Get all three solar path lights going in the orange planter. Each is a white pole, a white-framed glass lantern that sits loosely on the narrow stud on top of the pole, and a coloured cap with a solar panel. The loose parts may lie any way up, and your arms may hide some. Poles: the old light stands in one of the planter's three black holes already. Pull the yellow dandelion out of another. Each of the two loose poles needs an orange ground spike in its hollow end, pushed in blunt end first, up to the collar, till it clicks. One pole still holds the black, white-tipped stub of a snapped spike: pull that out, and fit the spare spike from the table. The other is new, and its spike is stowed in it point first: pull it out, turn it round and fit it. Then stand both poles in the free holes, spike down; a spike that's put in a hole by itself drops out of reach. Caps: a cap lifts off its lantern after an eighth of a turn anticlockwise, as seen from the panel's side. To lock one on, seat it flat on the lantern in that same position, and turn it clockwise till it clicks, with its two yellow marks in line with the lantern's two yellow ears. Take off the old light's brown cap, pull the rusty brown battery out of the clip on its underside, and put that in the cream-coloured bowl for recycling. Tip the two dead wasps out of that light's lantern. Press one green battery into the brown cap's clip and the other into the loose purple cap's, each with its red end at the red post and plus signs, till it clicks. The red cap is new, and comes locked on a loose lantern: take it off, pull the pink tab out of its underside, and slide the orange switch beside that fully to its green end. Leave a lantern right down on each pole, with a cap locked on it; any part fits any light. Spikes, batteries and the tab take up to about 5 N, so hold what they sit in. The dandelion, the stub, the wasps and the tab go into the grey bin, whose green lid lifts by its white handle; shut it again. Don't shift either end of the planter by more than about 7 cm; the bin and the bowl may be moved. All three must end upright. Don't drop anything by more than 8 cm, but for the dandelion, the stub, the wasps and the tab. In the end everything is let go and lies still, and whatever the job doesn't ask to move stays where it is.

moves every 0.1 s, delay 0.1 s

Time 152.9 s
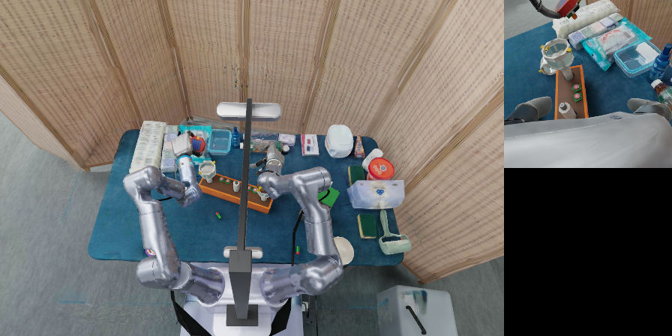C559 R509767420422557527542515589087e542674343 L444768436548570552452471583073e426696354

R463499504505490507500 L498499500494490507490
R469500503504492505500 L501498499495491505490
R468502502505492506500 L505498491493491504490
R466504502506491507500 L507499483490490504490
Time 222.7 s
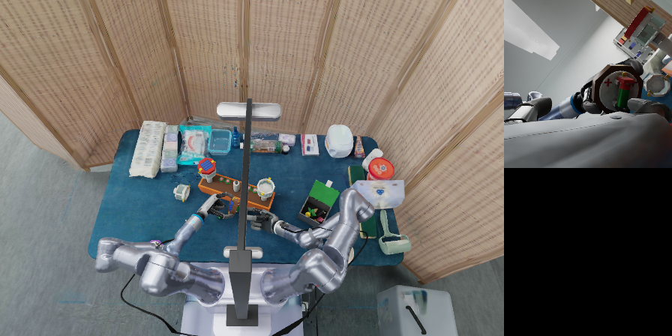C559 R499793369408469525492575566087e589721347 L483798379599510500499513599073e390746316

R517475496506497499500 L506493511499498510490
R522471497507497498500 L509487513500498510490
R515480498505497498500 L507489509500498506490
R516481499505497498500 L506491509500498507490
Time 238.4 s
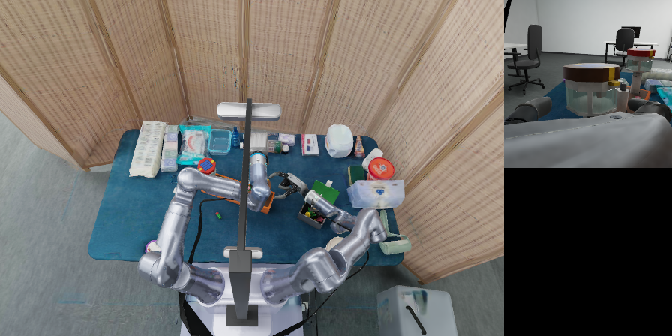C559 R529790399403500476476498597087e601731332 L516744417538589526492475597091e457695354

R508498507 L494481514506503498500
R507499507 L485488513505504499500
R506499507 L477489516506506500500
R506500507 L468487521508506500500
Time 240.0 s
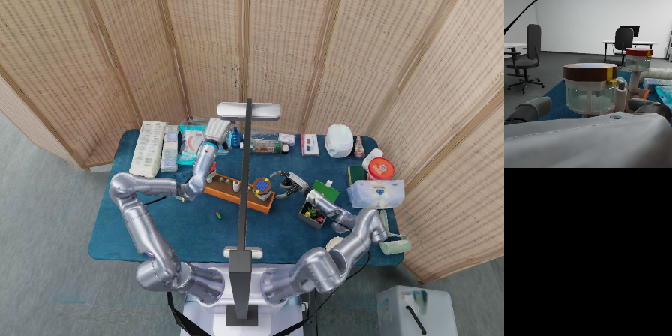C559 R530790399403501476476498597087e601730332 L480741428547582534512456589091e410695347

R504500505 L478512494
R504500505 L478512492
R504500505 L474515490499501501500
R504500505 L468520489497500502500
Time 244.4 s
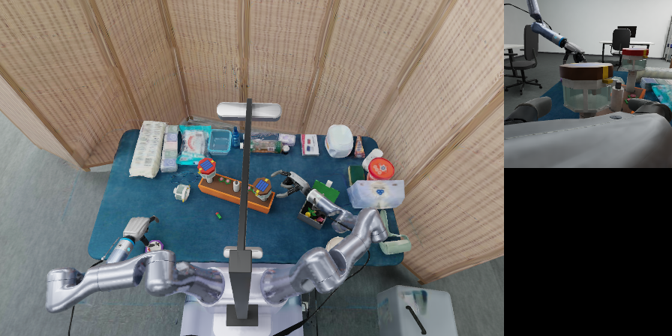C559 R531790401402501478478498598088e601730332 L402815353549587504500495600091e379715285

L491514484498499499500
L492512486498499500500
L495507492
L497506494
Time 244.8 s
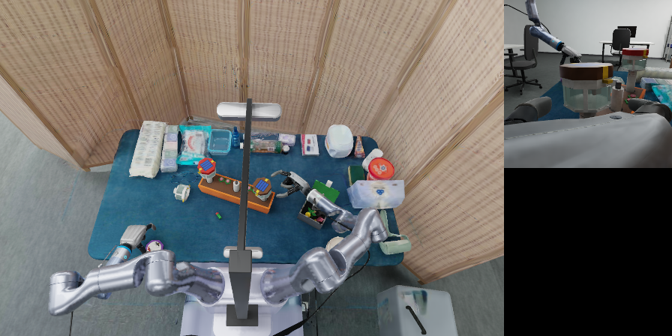C559 R531790401402501478478498598088e601730332 L399820347550587503499498600091e380718283

L496506494499499499500
L496505495
L497504496
L497503496
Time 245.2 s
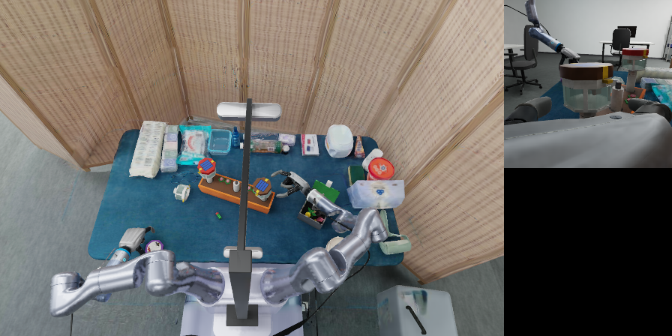C559 R531790401402501478478498598088e601730332 L398822345550586502498499600091e380720283

L497503496
L497503496
L498504495499499500500
L497504495
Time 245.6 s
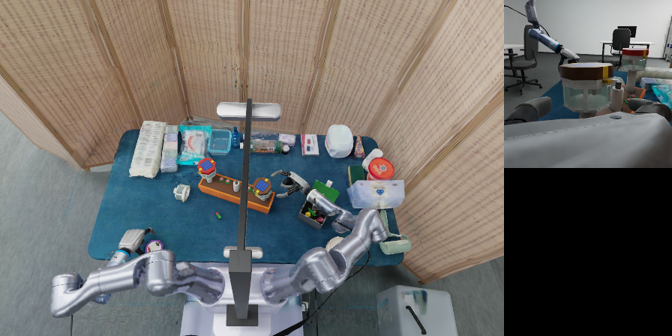C559 R531790401402501478478498598088e601730332 L397823343550586502498499600091e380721282

L496504495
L497503497
L499502498
hold
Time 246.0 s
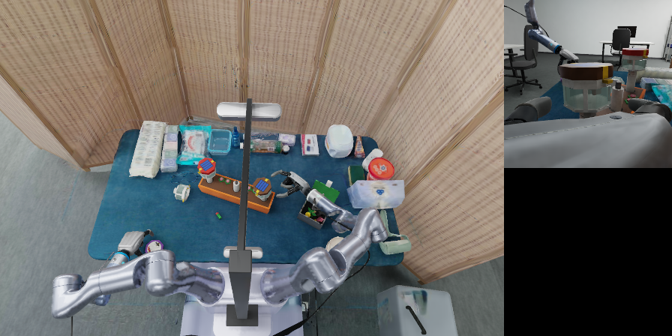C559 R531790401402501478478498598088e601730332 L396824342550586502497500600091e380722282

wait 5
L501504500
L503509501
L504510501
L504509501
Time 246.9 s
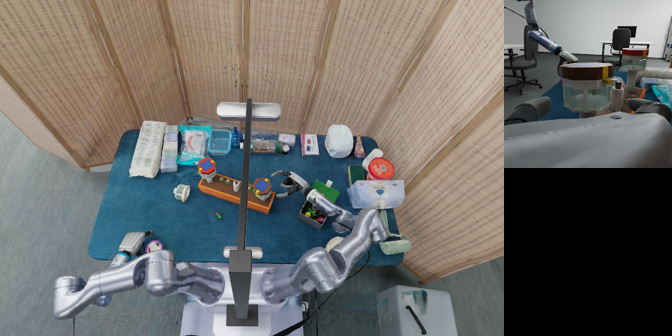C559 R531790401402501478478498598088e601730332 L397827342550587502497500600092e380724282

L503507501
L503506501
L502506501
L502506501
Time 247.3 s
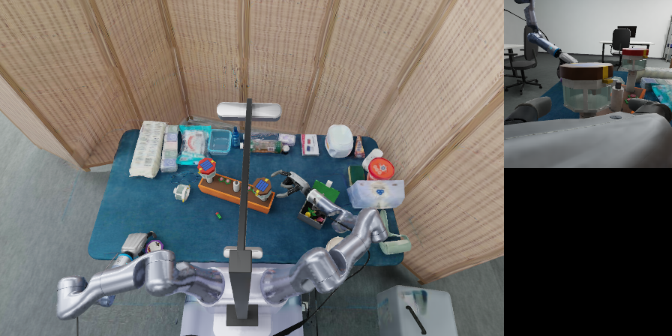C559 R531790401402501478478498598088e601730332 L398829342550586502497500600092e381727282

L502506501
L502505501
L501503501
hold
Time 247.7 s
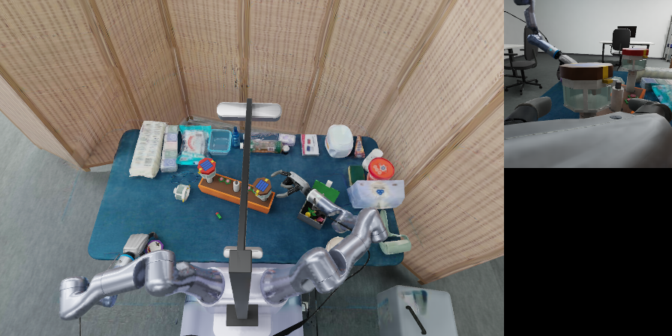C559 R531790401402501478478498598088e601730332 L399832342550586502497500600092e381729282

hold
hold
L500500501499500499460
L500500500499500499460
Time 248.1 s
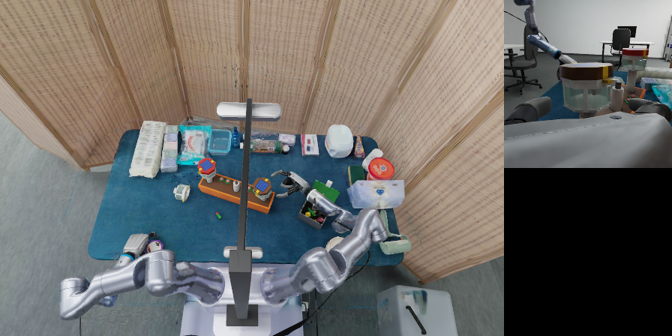C559 R531790401402501478478498598088e601730332 L399832342551586501497500600084e381729282

L499500501500501500460
L500499501500500500460
L500498500500500500460
L500498500500500500460
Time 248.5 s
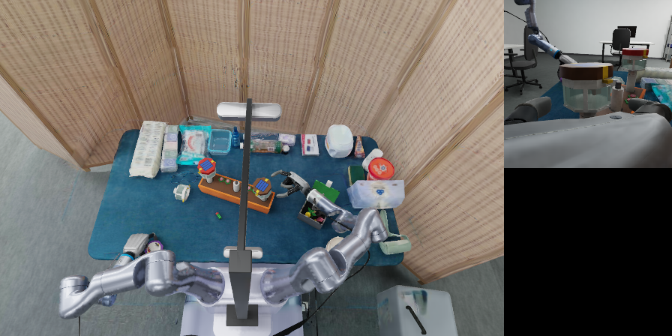C559 R531790401402501478478498598088e601730332 L399832342551586501498501600073e381728282

hold
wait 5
L500487500
L500475500
L512479506504506504490
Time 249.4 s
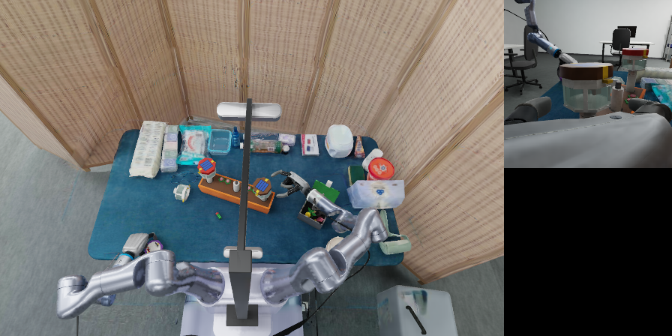C559 R531790401402501478478498598088e601730332 L399828342551586501498501600073e381726282

L525488510506512508490
L534494513507514509490
L534498514507515509490
L535500514507515508490
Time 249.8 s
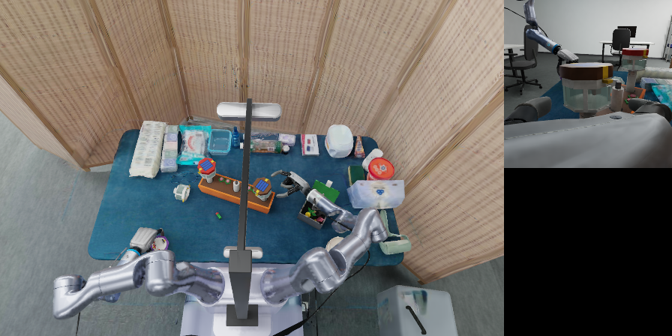C559 R531790401402501478478498598088e601730332 L408824345539592500515493599073e380723282

L535500514508515508490
L535500514508514508490
L535499514509514508490
L536498514510514508490
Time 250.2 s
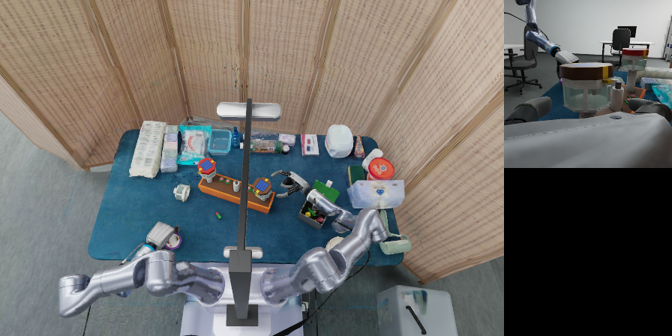C559 R531790401402501478478498598088e601730332 L419824350527596503535487593073e381728283

L536498513510514508490
L536497513510514508490
L535497513510514508490
L535496513510514507490
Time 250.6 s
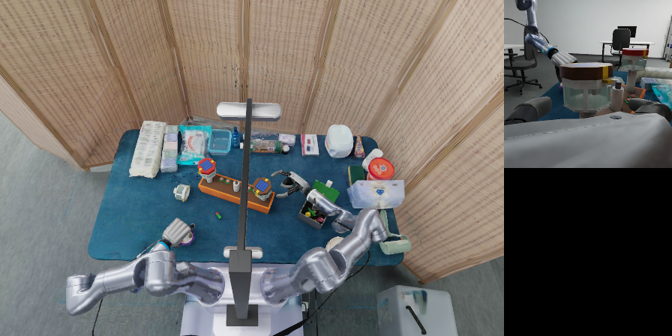C559 R531790401402501478478498598088e601730332 L435823356514598514558480579073e382735286

L536496512511514507490
L536495510512513507490
L535495509511513507490
L534494508511514507490
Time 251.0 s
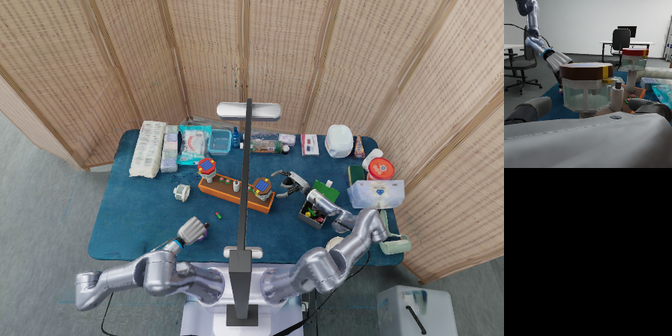C559 R531790401402501478478498598088e601730332 L448822360506596528574477563073e384741289

L535492507512514507490
L536492506513513507490
L536492505513513506490
L535491504513514506490
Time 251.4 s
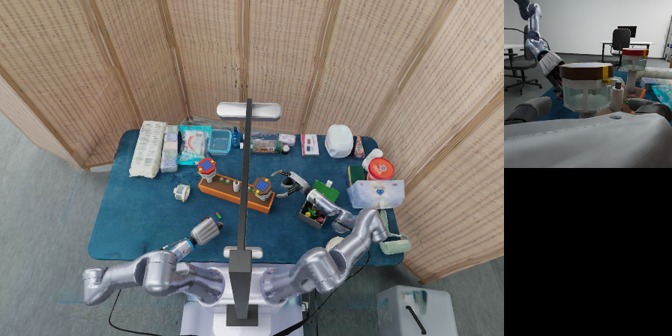C559 R531790401402501478478498598088e601730332 L462819363502590544587477543073e386746294

L533492502512514506490
L533493500512514506490
L533494498512514505490
L532494495512514505490
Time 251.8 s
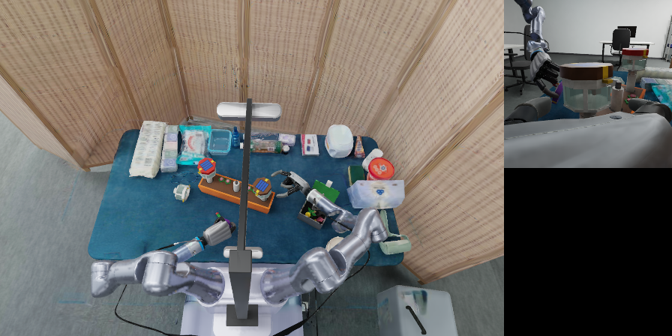C559 R531790401402501478478498598088e601730332 L475815364505580560596479520073e389750300

L530494493513514505490
L530495492513515505490
L529495491512515505490
L526498490512515504490
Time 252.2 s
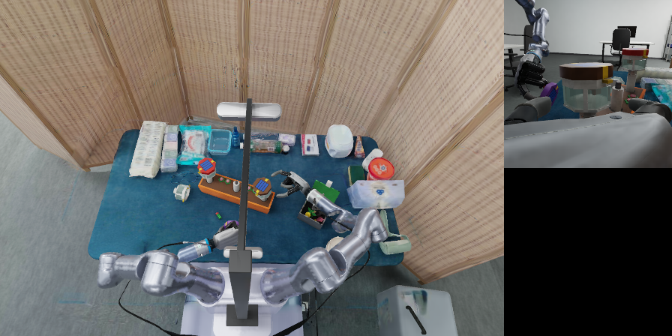C559 R531790401402501478478498598088e601730332 L487812361512568572599485497073e392752307

L524501488512515504490
L520507487511516505490
L517509486511516505490
L512513487509514504490
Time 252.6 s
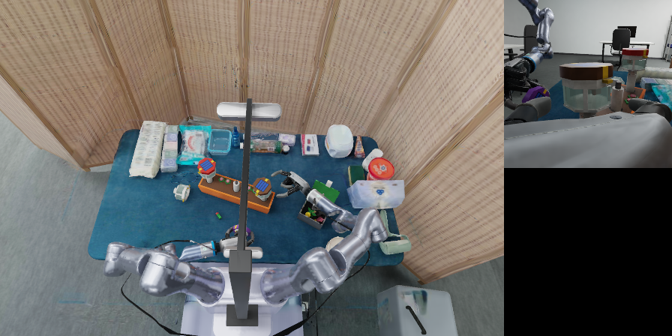C559 R531790401402501478478498598088e601730332 L495813358523558578597493477073e395753314

L510513489507511503490
L506508494504506502490
L503507496501503500490
L502509497
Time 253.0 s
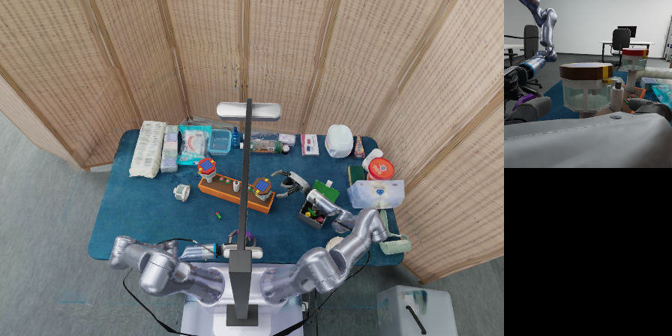C559 R531790401402501478478498598088e601730332 L498817354532551580593501462073e398754320

L502508498
L502506498
L502506498
L502505498
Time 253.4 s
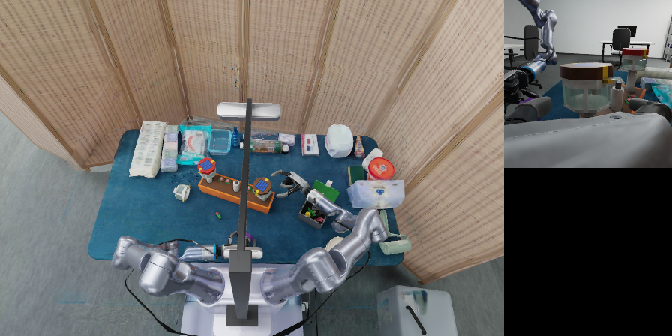C559 R531790401402501478478498598088e601730332 L498820354533551580592500461073e400756320

L502504498
L502505498
L501507498e506503505
L501507498e507503505
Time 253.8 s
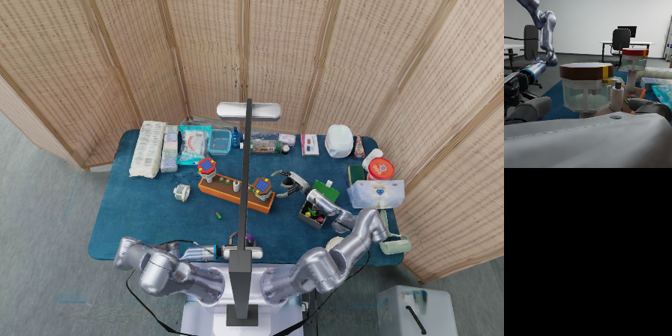C559 R531790401402501478478498598088e601730332 L498822354533550580592500462073e401758320

L502505498
L502502498
L502500499
hold
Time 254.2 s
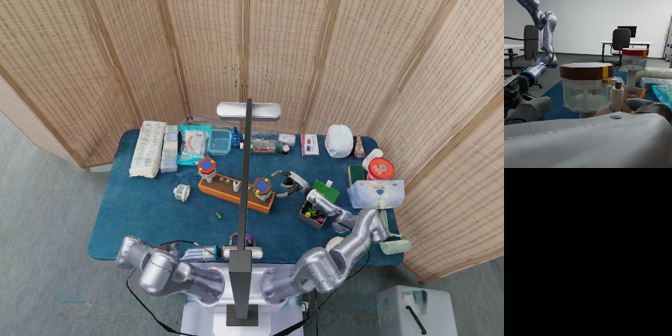C559 R531790401402501478478498598088e601730332 L498824354533551580592500461073e403758321

hold
hold
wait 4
R500500500500500500506 L500500500501500500531
R500500500500500500506 L500500500501500500531
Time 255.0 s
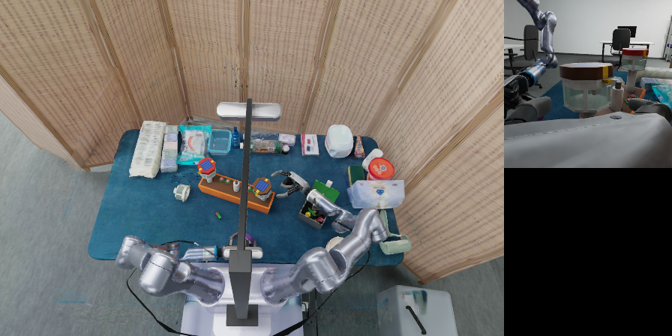C559 R531790401402501478478498598088e601730332 L499824353534551579592500461073e403758322

L500500500500500500519
L499501500500500501505
hold
hold
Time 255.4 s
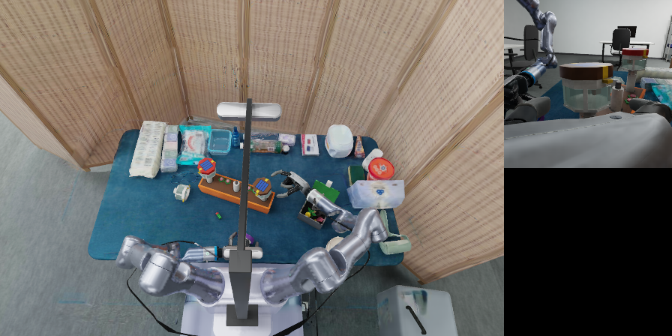C559 R531790401402501478478498598090e601730332 L499824353534550580592500461091e403758321

hold
R505503490499500501500 L496492492
R511507480498500502500 L493483484
R514511471497500502500 L485477485
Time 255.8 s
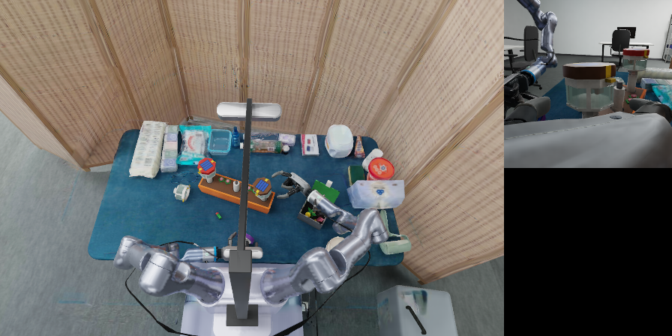C559 R532790398402499478478499598090e602731331 L498821351533550580592501461091e400756321

R515511469497500503500 L479474490
R515510468497500503500 L477473493
R512510467497499502500 L480478496
R509509465497498502500 L482483499500501499500
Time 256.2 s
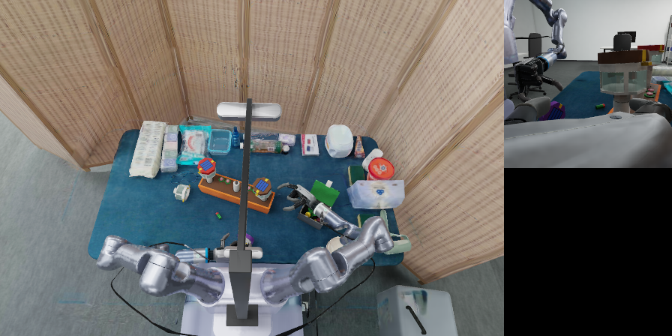C559 R538795386402495479479502598090e605733325 L490811348533550580592501461091e392747318

R508509464497498503500 L484485500
R505505478 L490491499
R499505477499497501500 L497497499
R496505470500495501500
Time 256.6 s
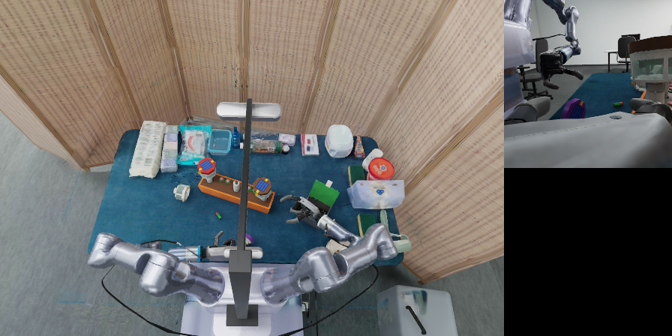C559 R541798375403492477477505597090e607734320 L485806348534549580592500460091e389742318

R495508465499494500500
R488508469501490499500
R481509471503486497500
R483508478503488497500
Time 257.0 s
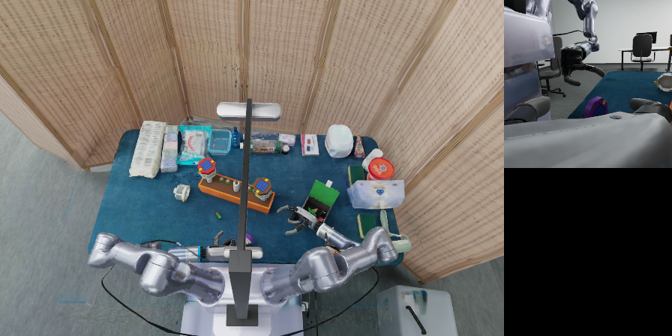C559 R537801362406493466465504594090e607736319 L485806348535550580592500460091e389742318

R482508483504488496500
R478511483506485495500
R476513486507483494500
R478514490507484492500
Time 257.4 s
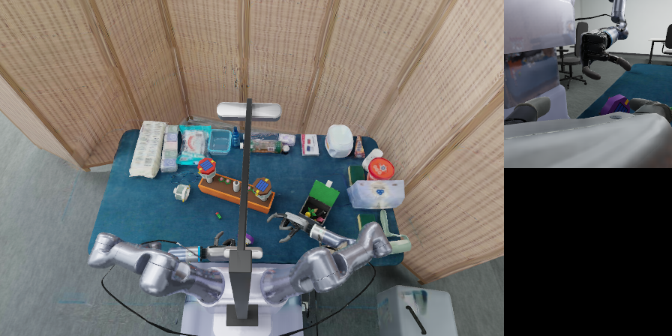C559 R529805355415502448448501585090e604737324 L485806348535550580592500460091e389742318

R478513495508484492500
R477512495508484493500
R477512498509484492500
R478512501509485492500
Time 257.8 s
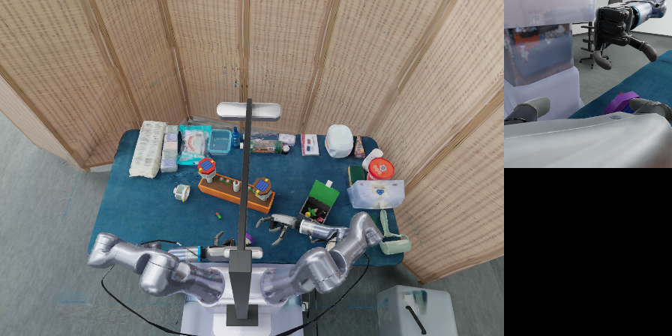C559 R520811352430518431430498571090e598737333 L485806348535550580592500460091e389742318

R478509504509486493500
R479508506510487493500
R482506508509489494500
R485505507507490495500
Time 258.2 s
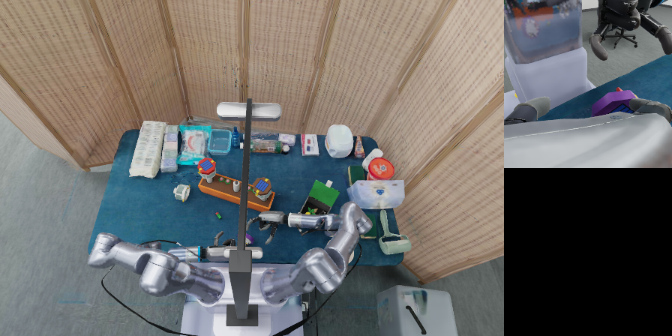C559 R512814354445533423418498558090e591735341 L485806348535550580592500460091e389742318

R492504504504494497500
R493503503503496498500
R492503504504495497500
R494501503503496498500
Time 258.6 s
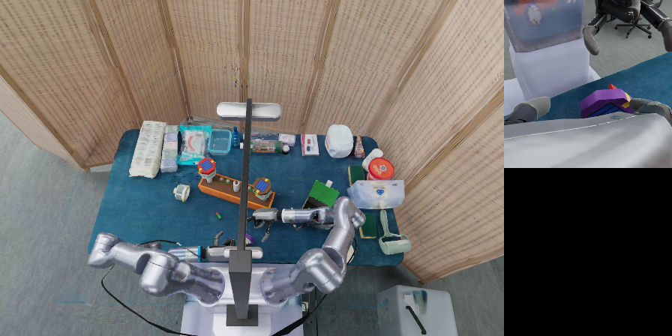C559 R507816356455542421413498548090e586734345 L485806348535550580592500460091e389742318

R495501503502497499500
R495503502503497498500
R494502502503496498500
R494501502503496498500
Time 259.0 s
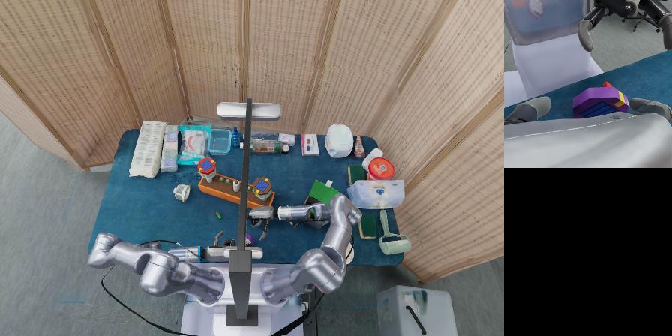C559 R505817357460546421410499544090e583733347 L485806348535550580592500460091e389742318

R494502503503496498500
R494502503503496498500
R496501502
hold
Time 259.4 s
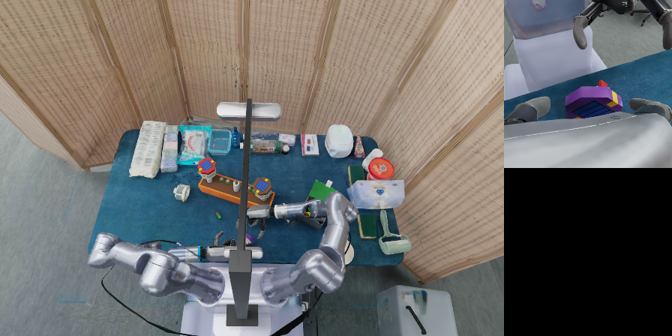C559 R503817358465550420408499540090e580732349 L485806348535550580592500460091e389742318

hold
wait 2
R498506498500501500500
R497510496
R498507497
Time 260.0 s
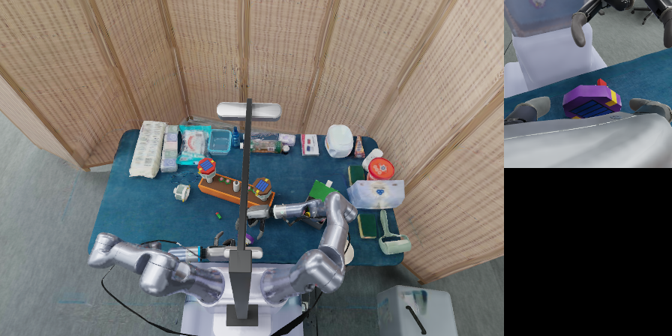C559 R502818358466550421408499539090e579733349 L485806348535550580592500460091e389742318

R498505499499501499500
R498506498
R498507496
R499506496
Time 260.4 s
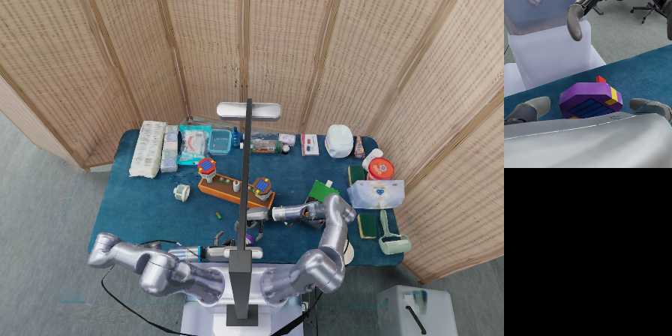C559 R501821357465550421408500540090e579735349 L485806348535550580592500460091e389742318

R500506497
R499506497
R499506497
R500506497
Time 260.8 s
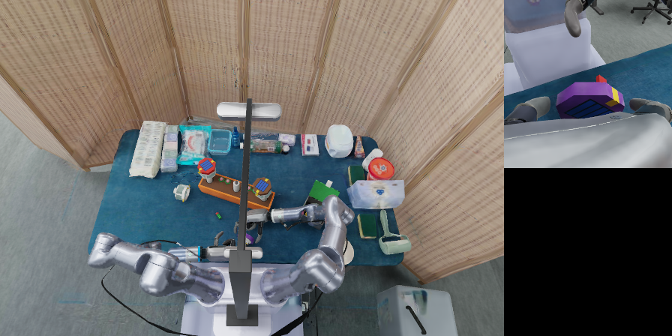C559 R501823356465550421408500540090e578737348 L485806348535550580592500460091e389742318

R501504498
R501501499
hold
hold
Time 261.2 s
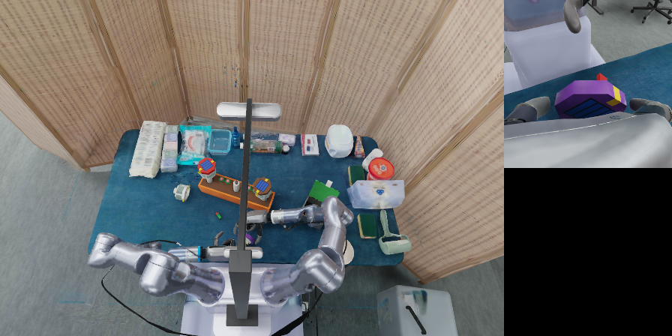C559 R500824355465550421408500540090e578738348 L485806348535550580592500460091e389742318

R500500499499500500460
R500500499499500500460
R500500500500500500460
R500500500500500501460
